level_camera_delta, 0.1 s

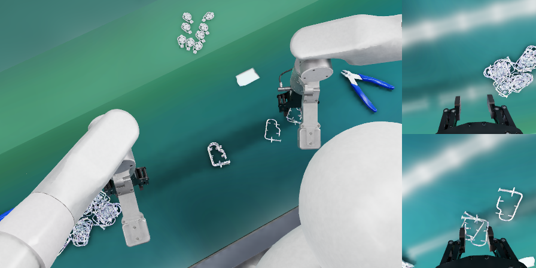R 213 1186 528, 2 100 1, -100 2 -8, 32. L -148 1120 325, 0 100 0, -95 0 -31, 42. Camera 1221, 0 93 37, 100 0 0

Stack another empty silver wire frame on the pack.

R495498498500498500497 L500500500500500500501
